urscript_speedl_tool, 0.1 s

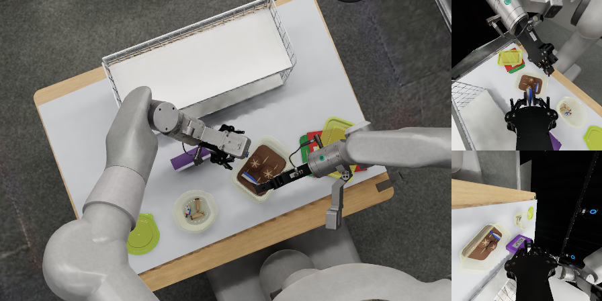R 84 1211 11, -78 53 -34, -48 -84 -24, 8. L 32 1212 93, 67 71 -22, -32 0 -95, 14. Camera 1378, 0 100 8, 100 0 0

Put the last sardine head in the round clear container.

speedl(in_tool([0.047, 0.038, 0.099, 0.41, 0.10, -0.62]), a=5) # right
rq_move(255) # right
speedl(in_tool([0.004, -0.006, -0.013, 0.05, 0.02, 0.00]), a=5) # left
rq_move(255) # left
